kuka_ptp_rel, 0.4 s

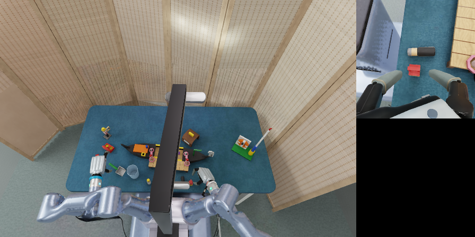R joints -38 -95 34 -131 -48 17 -81, 203 -143 101, -10 59 -80, 99 11 -4, 40, tips 3 69 132, 5 130 140, -7 87 84, -25 86 81, -44 91 80. L joints 5 -67 -2 -112 87 91 23, 274 377 172, 46 -27 -85, 89 20 42, 98, tips -2 38 136, -2 153 144, 11 83 87, 29 83 82, 48 89 80. Camera -164 -31 1333, 55 0 -83, 2 -100 2

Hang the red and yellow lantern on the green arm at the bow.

R: PTP_REL {A1 -1.97, A2 -0.60, A3 -0.53, A4 0.45, A5 -3.09, A6 -0.70, A7 2.77}
R: GRIP(45.9)
L: GRIP(98.0)
